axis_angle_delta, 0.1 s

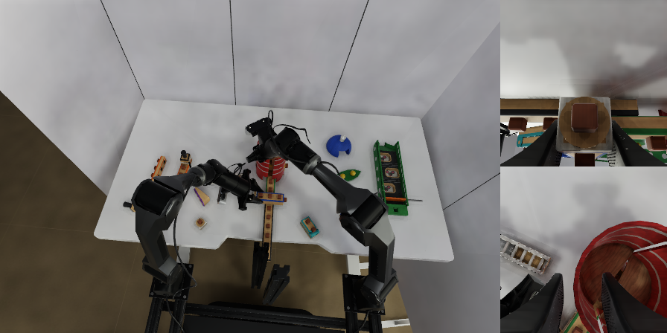R 374 46 170, 40 27 -88, 58 -82 1, 28. L 271 43 40, -2 -70 -71, 100 -2 0, 31. Camera -149 49 993, 49 3 -87, 7 -100 1

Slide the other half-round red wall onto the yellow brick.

right position: 0.1 0.3 0.0; rotation: 0.79 -0.44 0.43 1.1; gripper: 0.0
left position: 0.0 0.0 0.0; rotation: -0.07 -0.75 -0.66 0.1; gripper: 0.0
